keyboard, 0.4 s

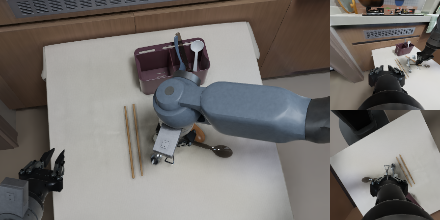R 26 1093 311, 0 100 1, -94 0 34, 5. L -242 978 260, 13 65 75, 99 0 -17, 22. Camera 1154, 0 94 35, 100 0 0

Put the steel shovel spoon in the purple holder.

R> a17 r26 w28 k2 e13 j11 x5 L> x1
